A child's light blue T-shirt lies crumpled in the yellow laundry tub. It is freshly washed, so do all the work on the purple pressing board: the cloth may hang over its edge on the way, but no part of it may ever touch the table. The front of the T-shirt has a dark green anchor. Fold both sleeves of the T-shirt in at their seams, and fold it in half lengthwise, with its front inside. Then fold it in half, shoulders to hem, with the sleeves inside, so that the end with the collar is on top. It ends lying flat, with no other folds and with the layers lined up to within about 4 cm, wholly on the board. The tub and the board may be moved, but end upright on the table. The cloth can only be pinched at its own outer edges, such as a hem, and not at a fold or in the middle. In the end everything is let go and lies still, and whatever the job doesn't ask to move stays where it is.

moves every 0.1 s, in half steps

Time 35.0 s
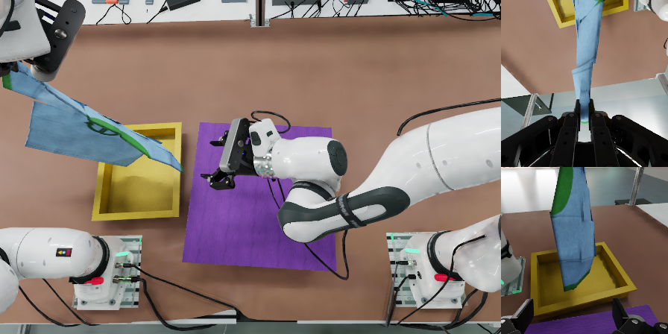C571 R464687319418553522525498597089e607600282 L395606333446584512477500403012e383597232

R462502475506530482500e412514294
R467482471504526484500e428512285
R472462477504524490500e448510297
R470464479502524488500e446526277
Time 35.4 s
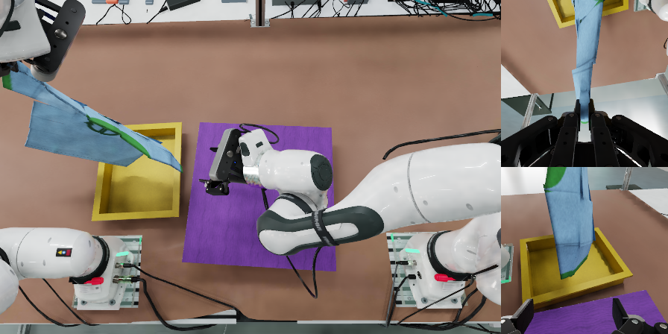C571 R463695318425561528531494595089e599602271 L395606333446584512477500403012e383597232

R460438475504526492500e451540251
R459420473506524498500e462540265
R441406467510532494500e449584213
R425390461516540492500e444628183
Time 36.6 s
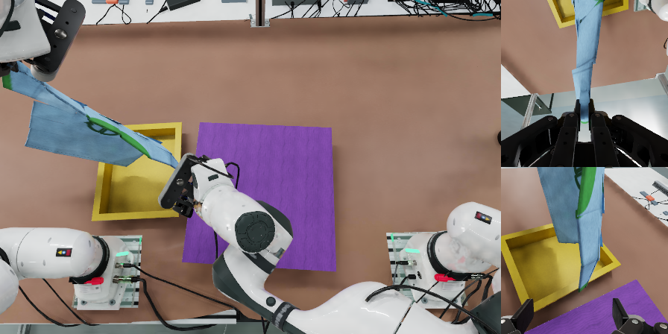C571 R451689307449570550552479583089e585627218 L395606333446584512477500403012e383597232

R457520537512548480500
R451532549512540484500
R467524555508530492500
R477522566502522496491
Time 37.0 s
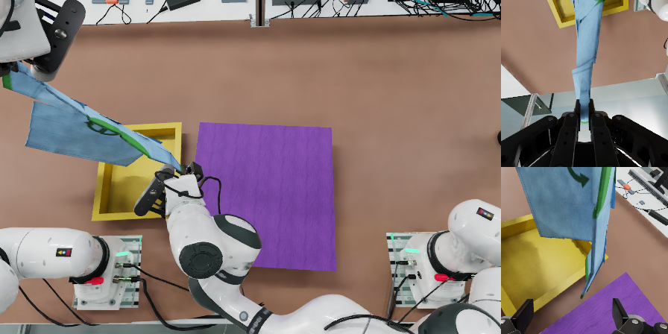C571 R444696310464570562561468572089e575644216 L395606333446584512477500403012e383597232

R485514560498514502491
R491510550494512504492
R495500536492510504500
R495498530492510506496
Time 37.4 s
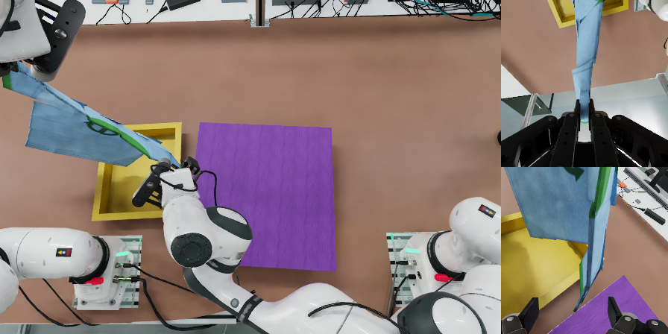C571 R442700315467570563562466571080e570648220 L395606333446584512477500403012e383597232

R495498528492510506495
R495500528494510506495
R495502530494510506500
R495500530494510506500
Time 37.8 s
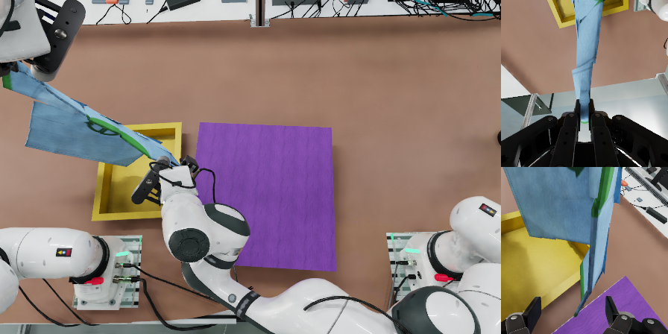C571 R441702317467570563562466571076e569649222 L395606333446584512477500403012e383597232

R495500530494508508500
R495498530494508508500
R496494526494508508500
R498490522494508508460
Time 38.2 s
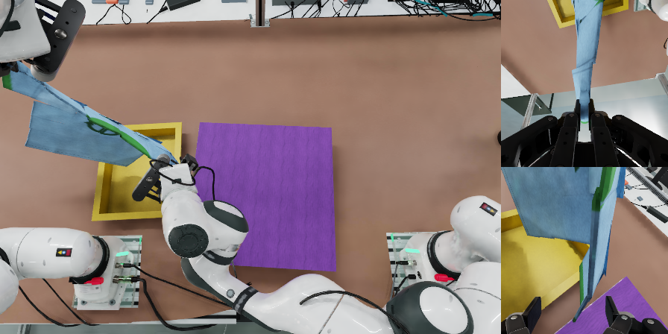C571 R440705319467570563562466571075e568650224 L395606333446584512477500403012e383597232

R498486518496508508460
R500484516496508508460
R500482516494508508460
R502482516494510508462
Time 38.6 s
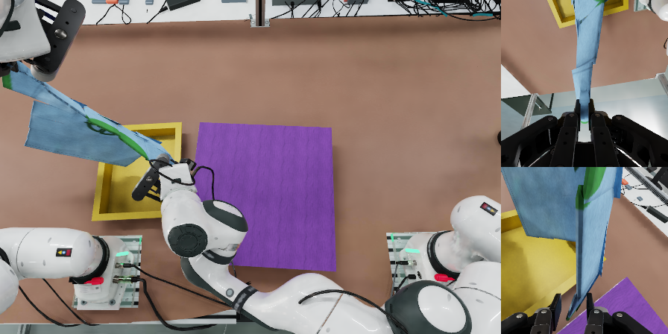C571 R440705320467570563563466570024e567650224 L395606333446584512477500403012e383597232

R502482516494508508468
R502486510496506506485
R502492502496502502489
R502496494496500502489
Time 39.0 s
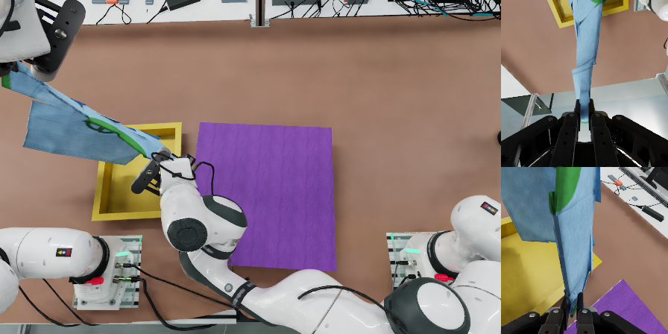C571 R440703322467570564566468568012e567650226 L395606333446584512477500403012e383597232

R502500490496500500489
R504502492
R504502492
R504500494
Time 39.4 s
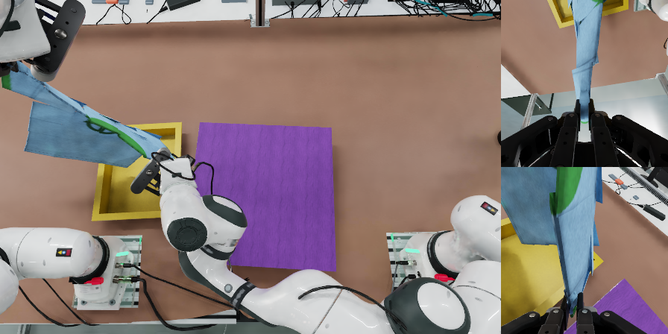C571 R440703322467570563566469569012e567650226 L395606333446584512477500403012e383597232

R504500494
R504500496
R504502496
R504502498
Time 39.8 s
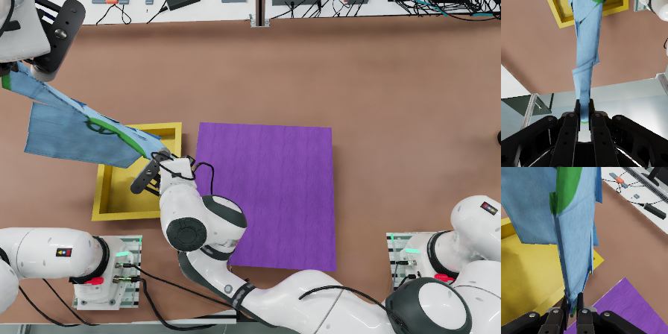C571 R440702321467571563566470569012e567650226 L395606333446584512477500403012e383597232

hold
hold
R504502502
R504502502
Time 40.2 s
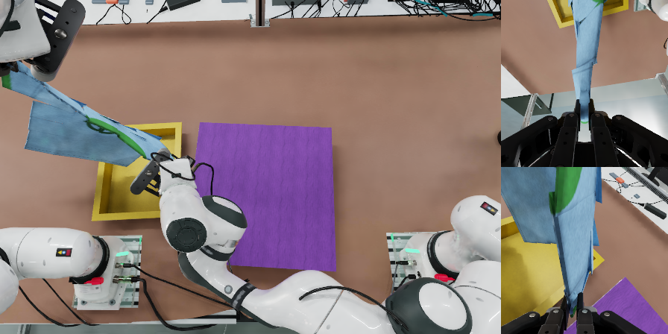C571 R440702321467571563566470569012e567650225 L395606333446584512477500403012e383597232

R504502502
R504502502
hold
hold
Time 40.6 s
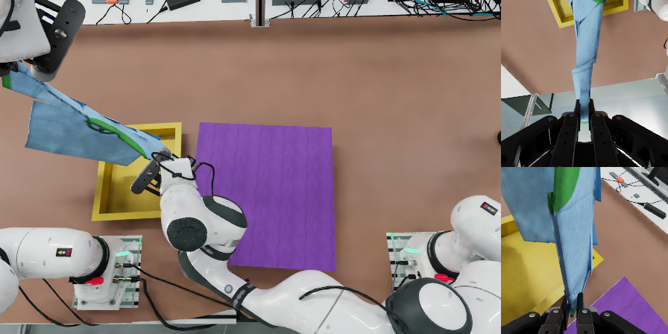C571 R440703321468571563566469569012e567650225 L395606333446584512477500403012e383597232

hold
hold
hold
hold
